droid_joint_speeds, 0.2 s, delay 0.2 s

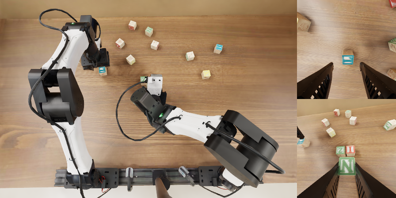R joints 51 108 52 8 34 40, 345 25 67, 78 8 -62, 1 -99 -11, 29. L joints -1 132 109 -65 -1 -9, 454 246 57, 3 0 -100, 15 -99 0, 58. Camera 65 30 786, 31 0 -95, -2 -100 -1

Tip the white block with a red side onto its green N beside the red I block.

[0.00, 0.14, 0.01, 0.11, 0.01, 0.01, 0.79, 0.00, 0.00, 0.00, 0.00, 0.00, 0.00, 0.36]
